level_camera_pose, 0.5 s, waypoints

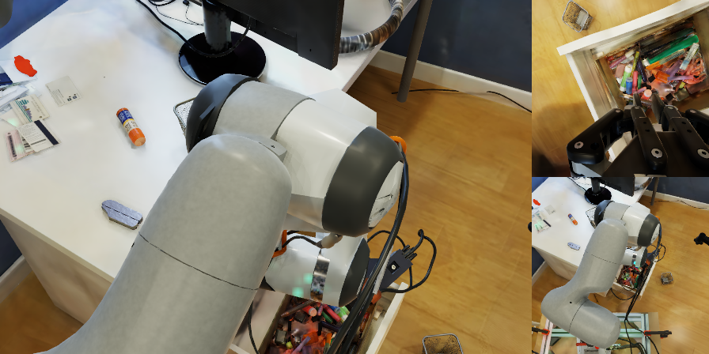R 148 1070 555, 9 99 8, -76 12 -64, 21. Camera 900, 0 78 62, 100 0 0
R537767389509599508424512436021

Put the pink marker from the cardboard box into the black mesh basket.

R540804391513599510425517436020
